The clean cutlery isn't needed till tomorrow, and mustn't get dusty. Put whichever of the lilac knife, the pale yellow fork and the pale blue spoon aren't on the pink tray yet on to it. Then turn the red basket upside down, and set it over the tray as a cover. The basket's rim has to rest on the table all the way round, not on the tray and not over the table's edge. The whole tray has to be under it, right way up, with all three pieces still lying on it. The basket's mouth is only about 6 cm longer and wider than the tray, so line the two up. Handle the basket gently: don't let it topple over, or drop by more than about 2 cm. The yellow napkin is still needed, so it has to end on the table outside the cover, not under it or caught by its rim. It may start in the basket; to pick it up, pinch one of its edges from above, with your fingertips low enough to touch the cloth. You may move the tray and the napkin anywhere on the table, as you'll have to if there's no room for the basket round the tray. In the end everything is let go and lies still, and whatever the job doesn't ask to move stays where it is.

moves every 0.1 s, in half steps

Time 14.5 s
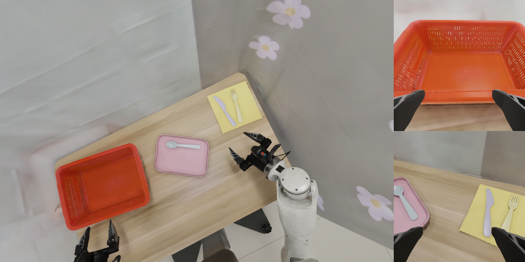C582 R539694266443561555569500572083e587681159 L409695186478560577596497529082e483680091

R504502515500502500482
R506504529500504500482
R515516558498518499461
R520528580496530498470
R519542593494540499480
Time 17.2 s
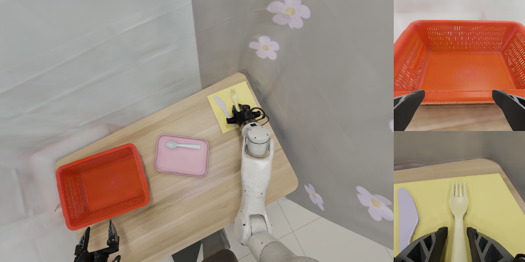C582 R544726311482567572597500525025e550686187 L409695186478560577596497529082e483680091

hold
hold
R502500501500500500475
R500500500500500500475
R500500500500500500488
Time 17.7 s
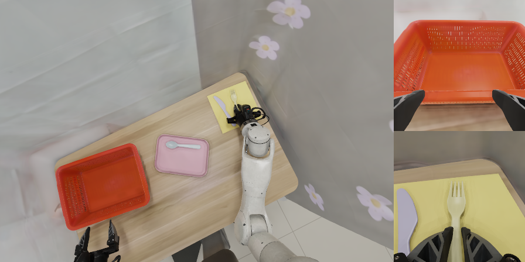C582 R545726311482567572597500525013e550686187 L409695186478560577596497529082e483680091

R500500500500500500488
R500500500500500500488
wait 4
R494484495500496500490
R489466490
R471442471503484499490
R452430451503472499490
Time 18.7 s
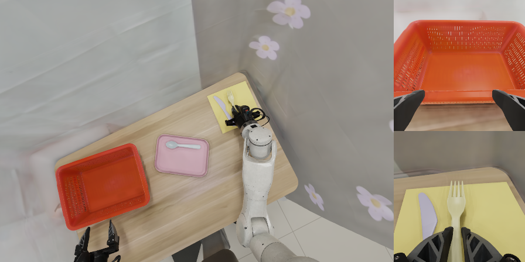C582 R540718306475567570594501533013e553686185 L409695186478560577596497529082e483680091

R436442428501462498490
R422458413501456498490e535506454
R415482403501454498490e524504449
R411494403502454501490
R412508400501454498490
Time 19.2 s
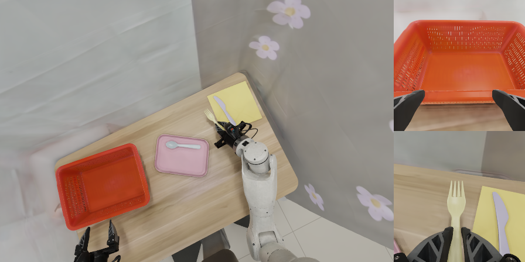C582 R521711286452567557577501564013e561688175 L409695186478560577596497529082e483680091

R410512399501454498490
R410514399500454500490
R410516399500454500490e509498476
R410518399501454498490e504498482
R408518400498454499490
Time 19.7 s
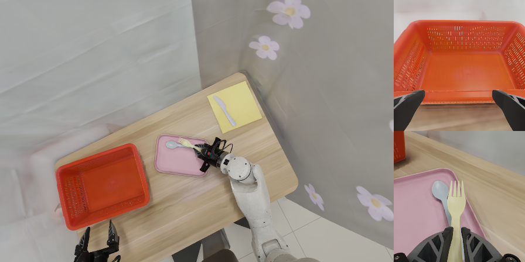C582 R495715258432567530540500592013e566687168 L409695186478560577596497529082e483680091

R414520405498454499490
R421524410500456500490
R442520435500470500490
R461516455500480500490
R483508479500490500490
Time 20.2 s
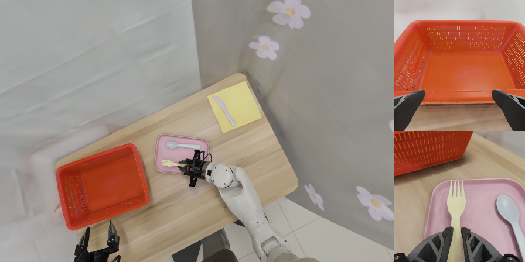C582 R479719241426566510513500599013e567687169 L409695186478560577596497529082e483680091

R494504493
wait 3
R501504498
R500508500
R500516500
R501522498
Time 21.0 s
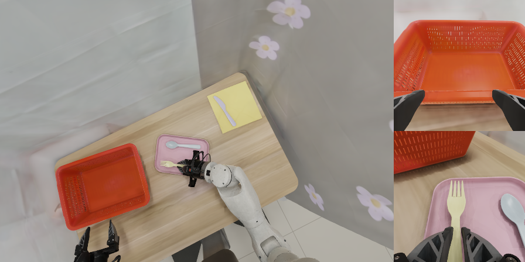C582 R479721241426567509512499599013e567687169 L409695186478560577596497529082e483680091

R501526498
R501528498
R501520498
R501512498
R500506500500500500514
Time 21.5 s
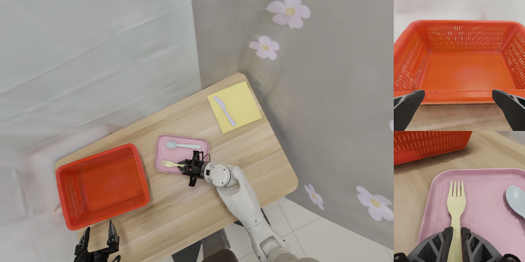C582 R479726241426567509512500599014e567687168 L409695186478560577596497529082e483680091

R503504499500500500507
hold
hold
hold
hold
R506486507500502500500
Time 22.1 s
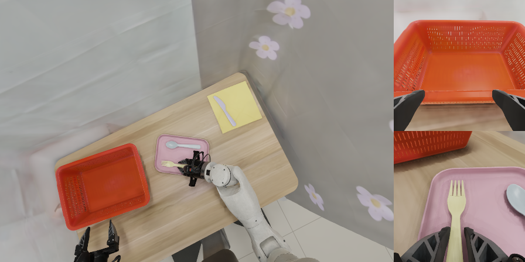C582 R479726241426567509512500599019e567687168 L409695186478560577596497529082e483680091

R512474512501504498500
R535456534501514498507
R553444551500522500507
R575452570501530498510
R587464578501536498507
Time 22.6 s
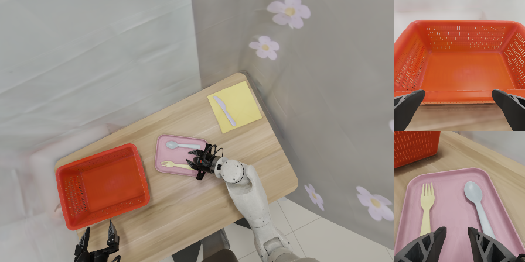C582 R492716253430568522530500595030e569687170 L409695186478560577596497529082e483680091

R594476583499540497506
R595484584499540497500
R595488586501540498500
R595492586501542498500
R594494583498542499500e467504520
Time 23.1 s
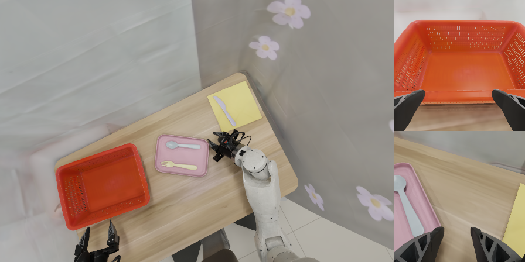C582 R517713274444570545563500578034e567687172 L409695186478560577596497529082e483680091

R594496583498540499500e462502529
R588494581500538500500
R584496576501536498500
R559498554498526499500
R539498536498516499500
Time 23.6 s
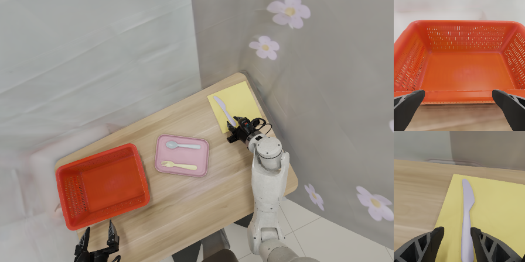C582 R536712291460571558582500557034e562688179 L409695186478560577596497529082e483680091

R518498517500508500500e473498511
R506498507e474498503
R495498502
hold
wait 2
R497510505500500500492
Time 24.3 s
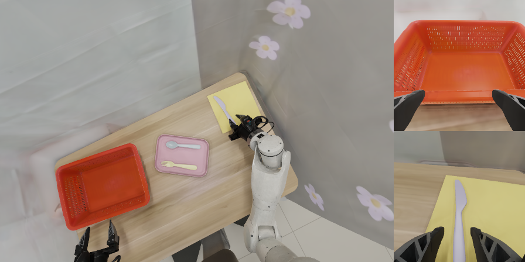C582 R538712293462571560584499554032e558687181 L409695186478560577596497529082e483680091

R496518509500498500492
R489536515500498500495
R485548524e463496514
R483550523e461494517
R483544523
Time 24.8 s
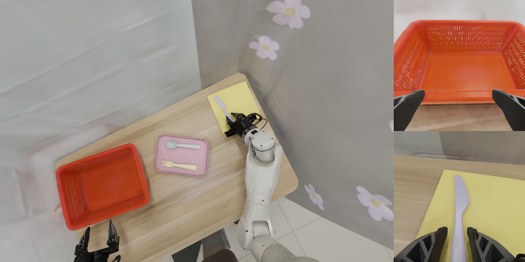C582 R535722298462571560583499555026e552686183 L409695186478560577596497529082e483680091

R490534517
R488526512
R493516510
R495510506
R498504504
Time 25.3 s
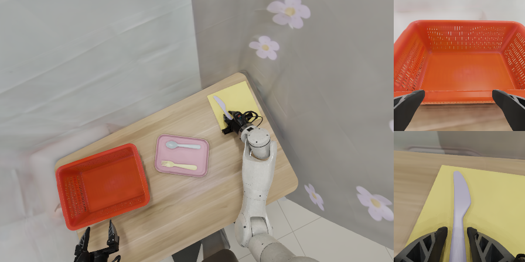C582 R533727301461571559583499555026e550686185 L409695186478560577596497529082e483680091

hold
hold
hold
R501502498499500502474
R501502498499500502474
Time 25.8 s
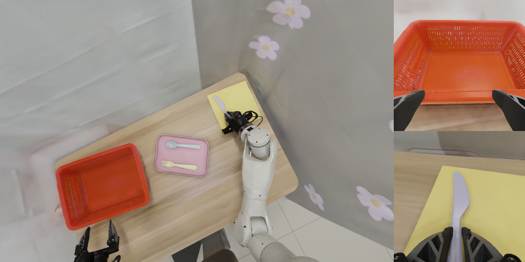C582 R533727301461570559583500555013e550686186 L409695186478560577596497529082e483680091

R501502498498500499487
R501502498498500499488
R501502498500500500488
hold
hold
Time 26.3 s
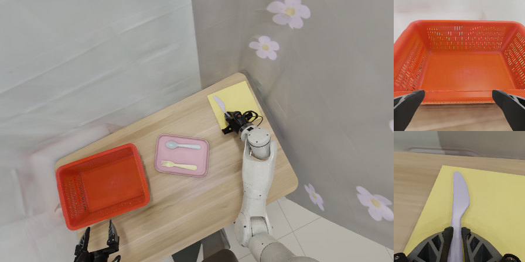C582 R533727301461570559583500555013e551686185 L409695186478560577596497529082e483680091

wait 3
R494486493500498500490
R487470485500494500490
R460448464500482500490
R439434445503472499490
R422448426504462500490
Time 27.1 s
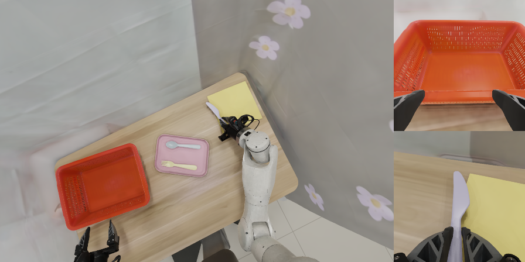C582 R526720293455572553577501564013e553687182 L409695186478560577596497529082e483680091

R413468413504454500490
R409486407503452499490
R409492407502454501490e519502474
R406498403502452501490
R406500403502452501490
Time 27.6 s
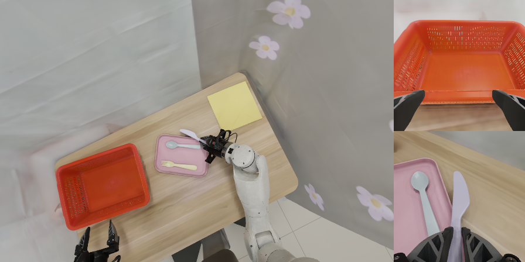C582 R501717266435571528540501592013e559687174 L409695186478560577596497529082e483680091

R411504408502454501490
R414506414502456501490e530500507
R437508436502468501490e534502516
R459510456501478498490
R479502479500488500490
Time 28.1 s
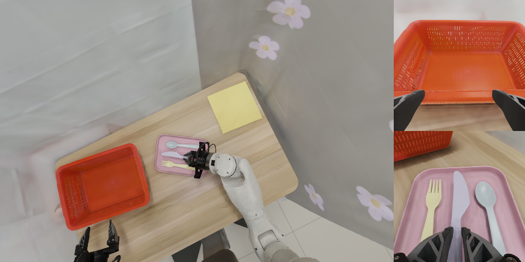C582 R485720249430571509513501599013e564688175 L409695186478560577596497529082e483680091

R491496496
R496494503
R496494503
R496492503
R496494503
R497494501
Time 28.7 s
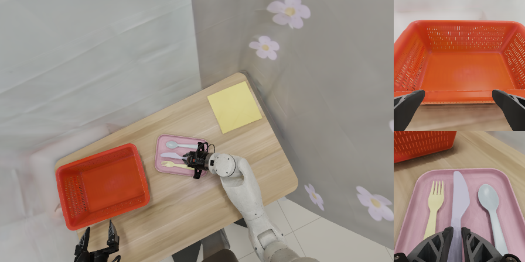C582 R485720249430571508512500599013e564688175 L409695186478560577596497529082e483680091

R497496501
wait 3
R500504500
R500506500
R501516498
R501526498e518500500
R501530498e520500500
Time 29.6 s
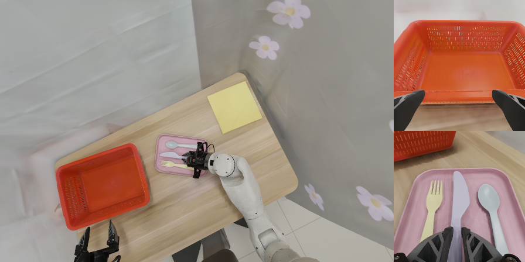C582 R484722250429570509512500599013e565688176 L409695186478560577596497529082e483680091

R504532497
R502522496
R502516496
R501508498500502500514
R501506498500502500507
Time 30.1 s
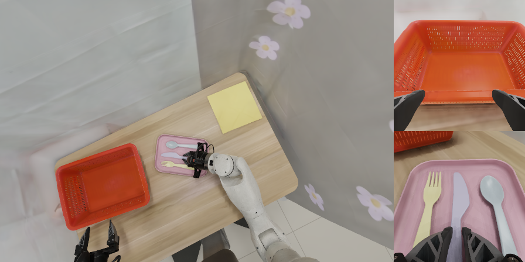C582 R484726249430571509512500599015e566687175 L409695186478560577596497529082e483680091

R501504498e510500502
Re511500505
R503504499
hold
hold
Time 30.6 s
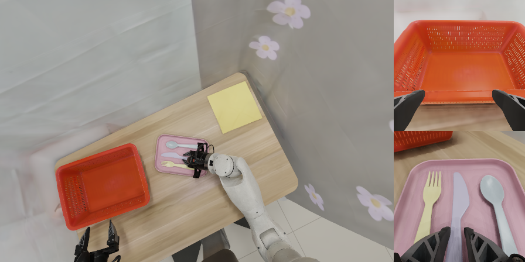C582 R484726249430571509512500599019e567687175 L409695186478560577596497529082e483680091

hold
hold
R508486502500502500513 L501498498499502497490
R512472503500504500513 L501498498501502494490
R532446513501510503534 L501494494501502487484
R553428518503518504527 L506494492500504480489
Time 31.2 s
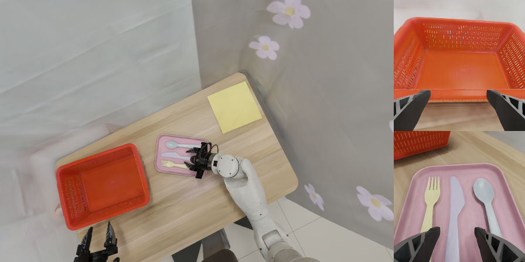C582 R489719250430570512518500598050e569687174 L410695186484561578596490528066e480680090

R578426527505528504539 L504494491503500475484
R592432530506532507526e537492462 L507496490507496470488
R604444533504536506514e533490458 L509498491510492465484
R611452536505536504500 L511502492511486461489
R611456536504536506500 L510512483505480456485e454430404
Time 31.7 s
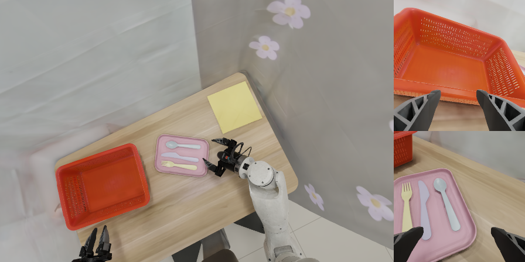C582 R514703259433565535546499589082e576685165 L412693184495556583588463530042e476676084

R614458535504538506500 L518516486509478447490e478448433
R608462533504536506500 L518520486514472441491e512472466
R600464531504532506500 L515522487518468442495e537494491
R573474523503524504500 L511520492519468449500
R548482516502516501500 L505516498522468453500
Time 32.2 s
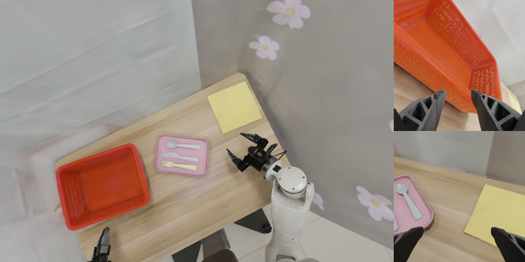C582 R537695266442561554568500574082e575684159 L416696183496543590550423539031e482672079

R522492506502508501500 L501514503527468455500
R505496503 L501516503528466458500e556502517
L501518503529466461500e549492503
L508522502528470464500
L507518503527470471500
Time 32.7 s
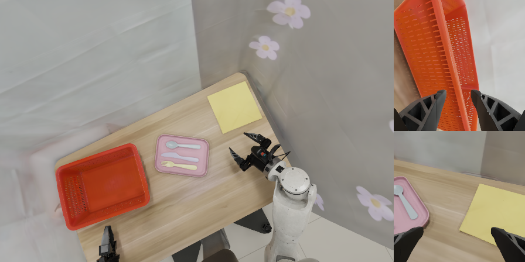C582 R539695266443561555569499572082e574684159 L416700183479522595509403524031e497674085

L505514503527472475500e541488506
L505510503521480483500e518486489
L506512501511488492500
L504502502506496496500
hold
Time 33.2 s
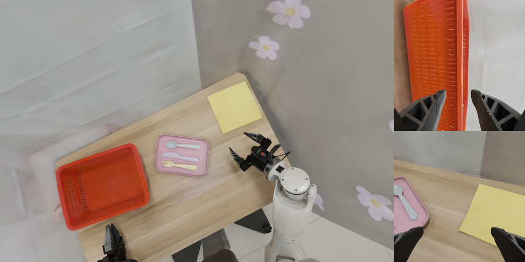C582 R539694266443561555570499572082e574684159 L416702184468512594496401512031e503673087

hold
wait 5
L497502507500500500493
L494502517500500500493
L492504532
L490504541
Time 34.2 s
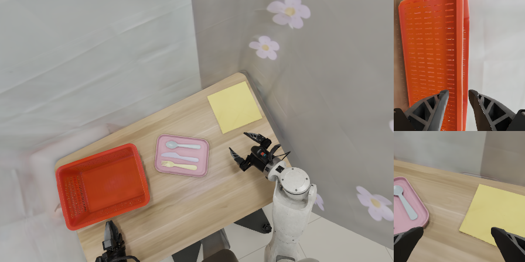C582 R539694266443561555570499572082e574684159 L415703188468512594496401511025e501675088

L489504539
L489504533e480512510
L494504522e485506504
L498502514
L498502508500498500475
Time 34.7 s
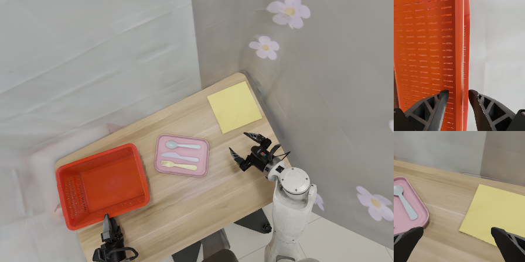C582 R539694266443561555570499572082e574684159 L413703194468512594496401511018e497677091

L500500504500498500475
L501500503500500500489
L501502503498500499493
L501502503498500499493
L502504501498500499493
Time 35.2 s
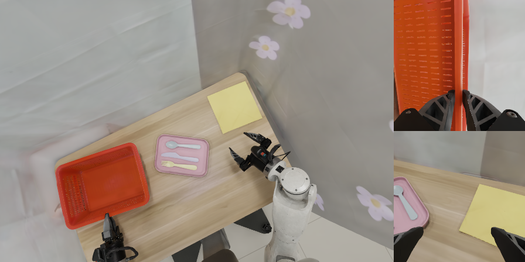C582 R539694266443561555570499572082e574684159 L413703194468512594496401511008e497677091

L502504501
hold
hold
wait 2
L500492500502500501493
L500482500
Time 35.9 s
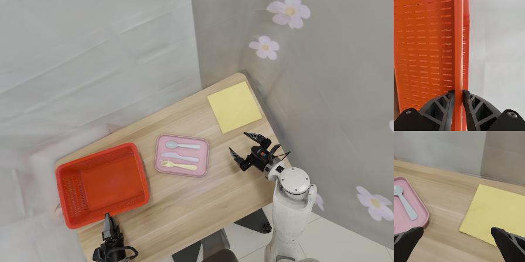C582 R539694266443561555570499572082e574684159 L413703195468512594496401511008e498677091

L500462500506500507493
L500444500508502515493
L500440500505502527493
L500440500504502535494
L504440502500504542494
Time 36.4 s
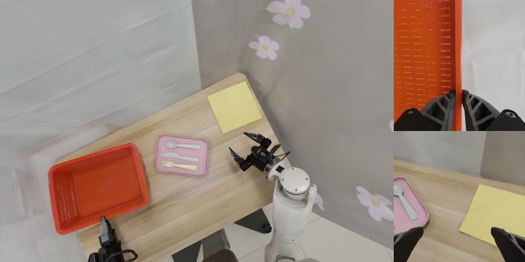C582 R539694266443561555570499572082e574684159 L414692194467505594517402511006e498676089

L509444504496504547494
L515448507492504551494
L519452511488506554494
L524458511486508558494
L527460513487508560494
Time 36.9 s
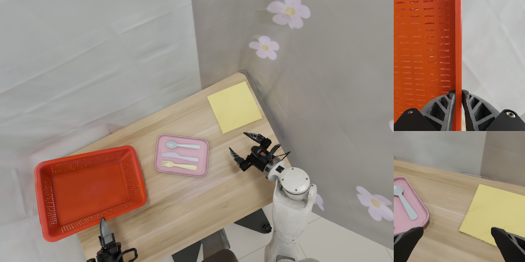C582 R539694266443561555570499572082e574684159 L417684196470502595561424521006e495673082

L531468514487508562494e493488481
L535470514487508562494e495488482
L541474517486510564494
L544478518487512567494
L550482521488512567494
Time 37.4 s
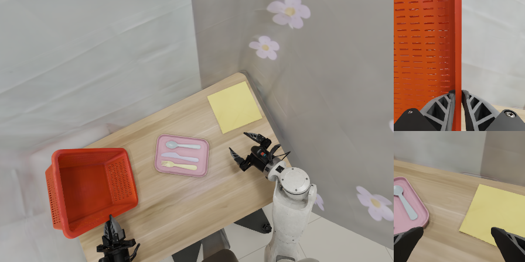C582 R539694266443561555570499572082e574684159 L426680200475501597594477524006e493669077

L552486522487512567494
L553488523488514567494
L555488524489514570494
L559494525488514567494e500500500
L563494525489514566494e502502501
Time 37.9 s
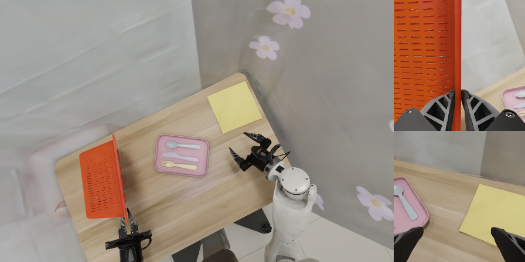C582 R539694266443561555570499572082e574684159 L439680206486502599590541512006e490668075

L561498526492514565494
L562502527492516565494
L562508527491516562494
L562510527492516560494
L561516526494518557494
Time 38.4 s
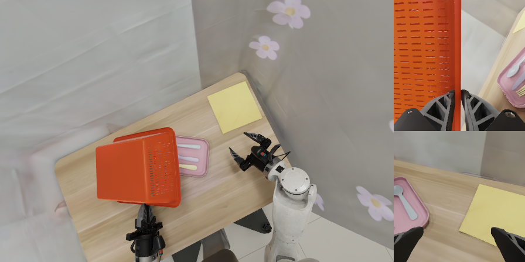C582 R539694266443561555570499572082e574684159 L455683212497506600552586497006e489669076

L561522526494518555494
L557528524496516551494
L553532523498516547494
L548540520497514540494
L544544520497512534494
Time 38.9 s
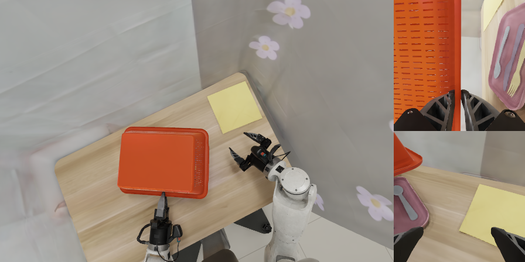C582 R539694266443561555570499572082e574684159 L470692218508510599508599489006e484672078

L536546517496510522494
L529548514496508514494
L518536508497504507494
L508526506496502503494
L500510504
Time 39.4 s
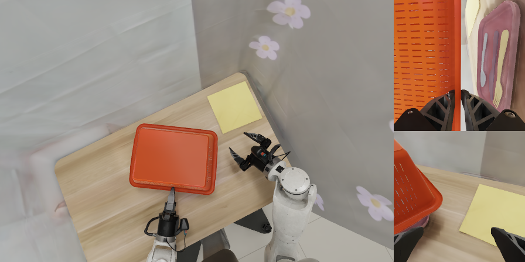C582 R539694266443561555570499572082e574684159 L476702220512514598498599486006e482674081

hold
L499496502
L499496502
L499496502
L497496501
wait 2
